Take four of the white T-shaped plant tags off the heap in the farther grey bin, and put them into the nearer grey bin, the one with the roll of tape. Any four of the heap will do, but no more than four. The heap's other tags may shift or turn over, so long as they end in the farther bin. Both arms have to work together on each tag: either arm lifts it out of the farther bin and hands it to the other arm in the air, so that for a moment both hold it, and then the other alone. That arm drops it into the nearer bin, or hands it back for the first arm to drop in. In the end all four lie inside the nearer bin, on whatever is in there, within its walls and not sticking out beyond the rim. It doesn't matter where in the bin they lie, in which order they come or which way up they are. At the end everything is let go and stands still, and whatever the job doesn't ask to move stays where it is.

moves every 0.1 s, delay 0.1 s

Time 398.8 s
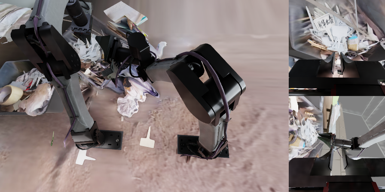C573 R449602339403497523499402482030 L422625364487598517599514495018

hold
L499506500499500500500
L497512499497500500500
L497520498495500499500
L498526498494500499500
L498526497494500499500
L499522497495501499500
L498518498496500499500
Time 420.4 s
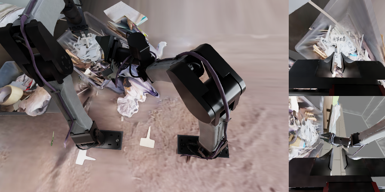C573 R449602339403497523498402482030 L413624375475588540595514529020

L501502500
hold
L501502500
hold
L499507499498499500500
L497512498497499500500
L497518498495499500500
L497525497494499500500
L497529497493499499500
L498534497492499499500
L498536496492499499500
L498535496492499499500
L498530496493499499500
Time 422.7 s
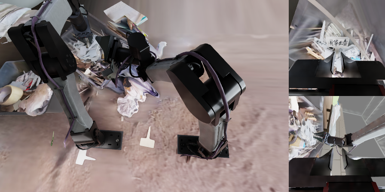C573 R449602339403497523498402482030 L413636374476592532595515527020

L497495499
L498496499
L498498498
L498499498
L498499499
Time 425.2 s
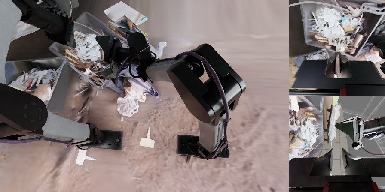C573 R449602339403497523498402482030 L423600340509588546590513457008

L515498488501513497493
L512499492502509497493
L511497493502507497493
L511497493502506496493
L511496494503506496493
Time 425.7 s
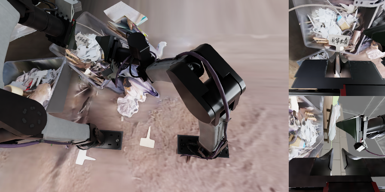C573 R449602339403497523498402482030 L425601339513589544586512451008

L509496495502504497493
L506497498502503498493
L503499500
L502501500
hold
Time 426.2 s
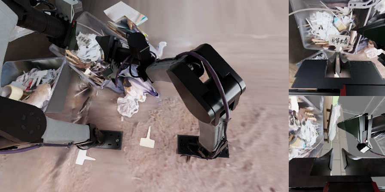C573 R449602339403497523498402482030 L427600337517587545584511447008

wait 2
L505500502500501500493
L511499502500503500493
L522499503500506500493
L532499504500509500493
L532499504500509500493
L525499503500507500493
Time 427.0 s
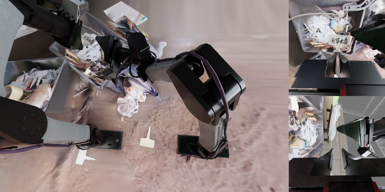C573 R449602339403497523498402482030 L435600338521587544580510440008

L513499502500503500493
L507499501
L504499501
L504499501
L504499501
L504499501
L503499501
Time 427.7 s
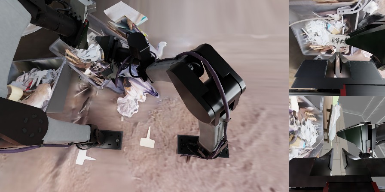C573 R449602339403497523498402482030 L438600338523587543578510438008

hold
hold
hold
hold
hold
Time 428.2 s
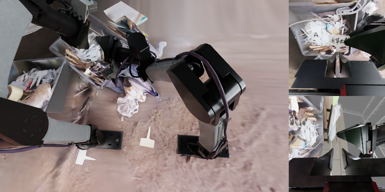C573 R449602339403497523498402482030 L439600338523587543578510438008

L499499501
L499499501
L499499501
L499499501
L499499501
R500499500500500500470 L499499501
R500499500500500500470 L499499501
R500499500500500500485 L499499501
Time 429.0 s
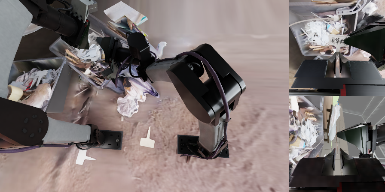C573 R449602339403498523498402483001 L439600338523587543578510438008

hold
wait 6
L499500501500500500519
L499500501500500500519
L499501501500500500516
L499503500
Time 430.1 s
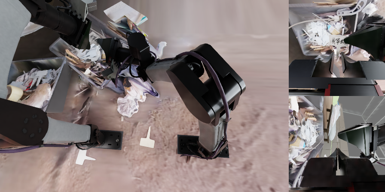C573 R449602339403497523498402482001 L439598338523587544578511438025

L500504499
L500504499
L500504499
L500505500
L501506501
L501506501
L501506501
L500506501
L500506501
L500506501
L500506501
L500506500
L500505500
L500502500
hold
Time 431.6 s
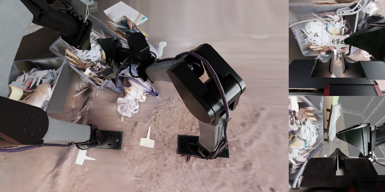C573 R449602339403497523498402482001 L439600339523587543578510438026

hold
hold
L500500500500500500474
L500500500500500500474
L500500500500500500488
L499500500500500501493
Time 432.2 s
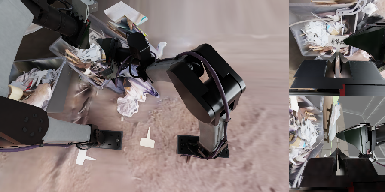C573 R449602339403497523498402482001 L439600339523587543578510438008

L499500500500500501493
L499500500500500501493
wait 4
R500500500500500500530
R500500500500500500530
R500500500500500500521
hold
hold
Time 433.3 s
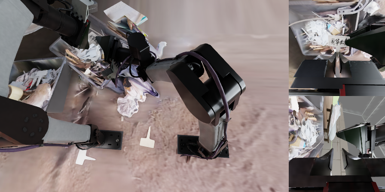C573 R449602339403498523498402483030 L438600339522588543578511439008

L502499500
L496499500500499499493
L489499499500497499493
L473500497500492499493
L458500495500487499493
R507498499500500500506 L440503488498482498493
R513496497500500500506 L430507482496480498493
R531491492500500500521 L426510476493480497493
R548485488500500501517 L426512473491481496493
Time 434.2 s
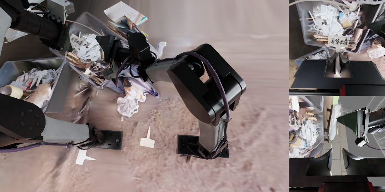C573 R451603338403499523497401484042 L413602335510589545591510460008

R560478486501500501529 L428511471491482495493
R562473484502499502519 L429506472493483495493
R554477482502497502524 L430504471493483495493
R546483481501496502513 L431504471493482495493
R531491484500496501512 L435512471492483494493
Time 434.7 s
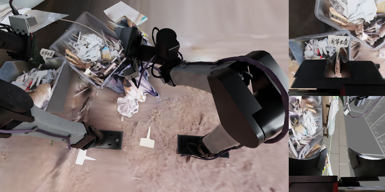C573 R475594335404497526498402482083 L380608325501593538599505486008

R521496486499496501500 L439519470492483494493
R511498489499497501500 L453531474493485495493
R506500491499497501500 L464539478495487496493
R504501494 L476538485497490498493
R504500495 L480538489499491499493
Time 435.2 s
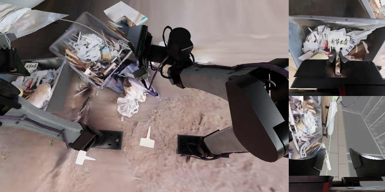C573 R479593333403497524498402482086 L360621317500595531600499503008

R504500496 L484531492499493499493
R504500496 L486522493500493500493
R504499497 L490512495500494500493
R502497498 L495506494500495499493
R501496499 L497503494499496499493
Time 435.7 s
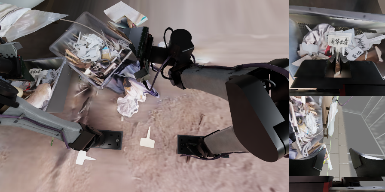C573 R480594332403497523499401483086 L356628316498595532600500507008

R500497499 L498504493499496498493
L499504492499496498514
L499504492499496497511
L500503493499496498508
L501502495499497498500
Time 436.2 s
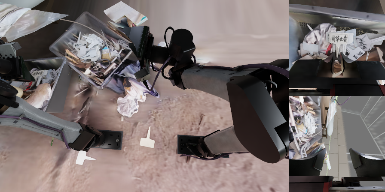C573 R480593332403496523500402482086 L355629315497595532600500509019

L502502497
L502501498
L502501499
L502501499
L501491499
L501481499
L502454499500501500511
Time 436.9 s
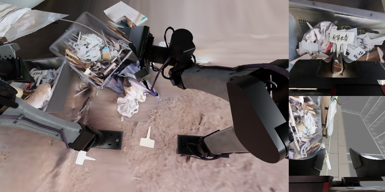C573 R480593332403496523500402482086 L356629314498595531599498511018

L501429500501501502511
L506420496503501504540
L515426488502501503540
L522448484500501500540
L519453485501501502523
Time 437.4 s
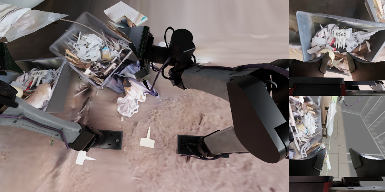C573 R480593332403496523500402482086 L355608315495594533599501511073

L513461490503501504513
L509466493503501505500
L505470496504501505500
L504473497504501505500
L503473498504501506500
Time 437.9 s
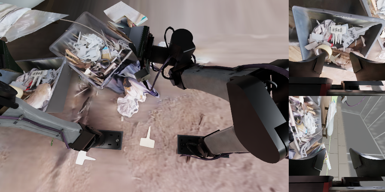C573 R480593332403496523500402482086 L358605313497595531599499511086

L502473498504501506500
L501475499504501505500
L501482500503500504500
L501494500
L501503500
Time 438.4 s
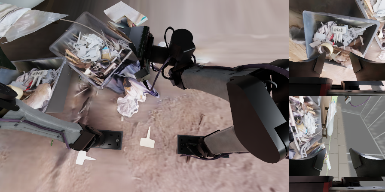C573 R480593332403496523500402482086 L358596312491593536599505511086

L500506500
L500506500
L500506500
L500506500
L500506500
L500506500
L500504500
L499503501
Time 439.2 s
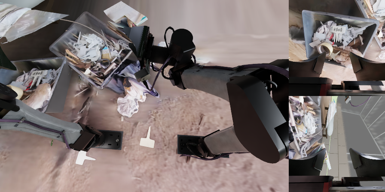C573 R480593332403496523500402482086 L359597312492593535599504511086

L499502501
L499502501
L499502501
hold
hold
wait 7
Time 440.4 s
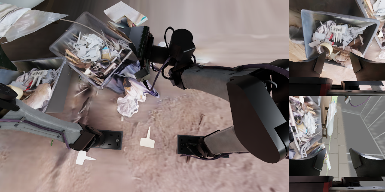C573 R480593332403496523500402482086 L359598312493594535599503511086

hold
hold
hold
hold
hold
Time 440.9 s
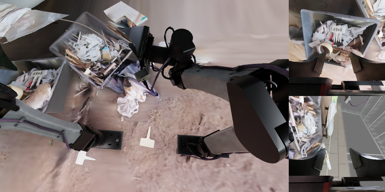C573 R480593332403496523500402482086 L359598312493594534599503511086

hold
hold
hold
hold
hold
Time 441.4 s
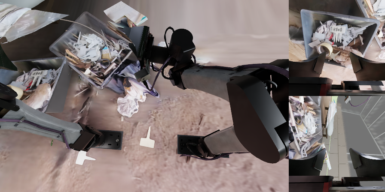C573 R480593332403496523500402482086 L359598312493594534599503511086

done
